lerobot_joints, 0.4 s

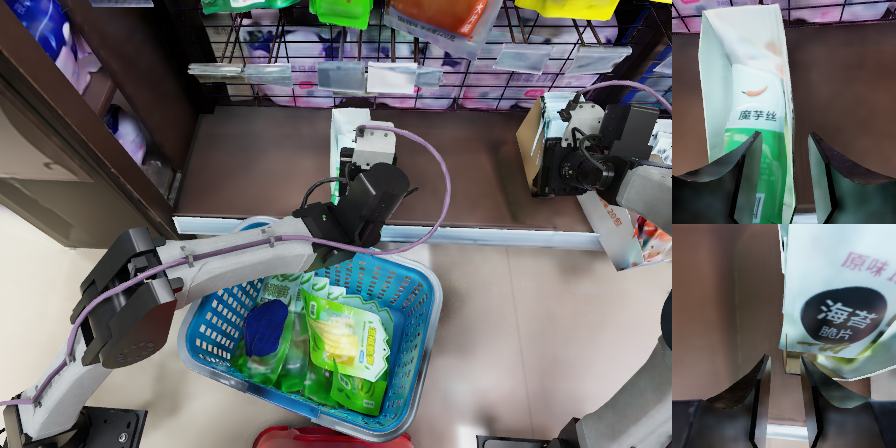R joints -10 115 75 -9 -12 -11, 491 -424 55, 68 10 -73, 11 -99 -3, 24. L joints -55 141 112 5 -51 -17, 460 -77 114, 96 -4 -26, -5 -100 -4, 37. Camera 37 -68 710, 46 6 -89, 7 -100 -3
{"right_j1.pos": -9.9, "right_j2.pos": 115.1, "right_j3.pos": 75.3, "right_j4.pos": -8.6, "right_j5.pos": -12.0, "right_j6.pos": -10.8, "right_grip.pos": 28, "left_j1.pos": -55.4, "left_j2.pos": 141.4, "left_j3.pos": 111.8, "left_j4.pos": 5.4, "left_j5.pos": -50.6, "left_j6.pos": -17.2, "left_grip.pos": 43}

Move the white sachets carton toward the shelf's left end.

{"right_j1.pos": -9.6, "right_j2.pos": 118.1, "right_j3.pos": 75.7, "right_j4.pos": -5.1, "right_j5.pos": -11.2, "right_j6.pos": -9.7, "right_grip.pos": 28, "left_j1.pos": -54.5, "left_j2.pos": 145.5, "left_j3.pos": 116.5, "left_j4.pos": 6.2, "left_j5.pos": -48.7, "left_j6.pos": -16.6, "left_grip.pos": 42}
